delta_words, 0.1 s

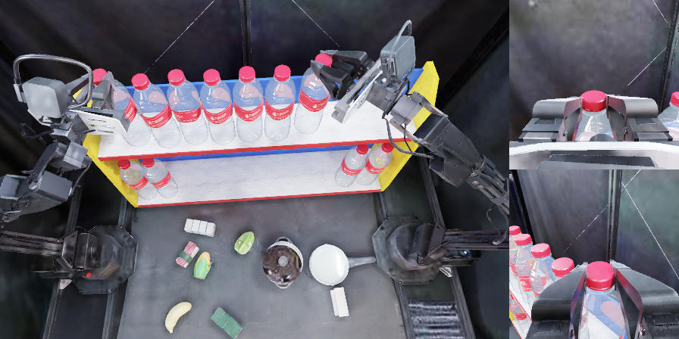R 112 453 415, -74 -2 67, 67 -1 74, 19. L -284 463 391, 13 1 99, 99 3 -13, 22. Camera 1038, -1 91 41, 100 1 0

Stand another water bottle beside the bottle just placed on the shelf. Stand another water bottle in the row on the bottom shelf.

R right 14 up 10 near 39 ccw 1 tipleft 1 close 19 L left 5 up 9 near 24 tipaway 1 cw 1 tipright 1 close 22
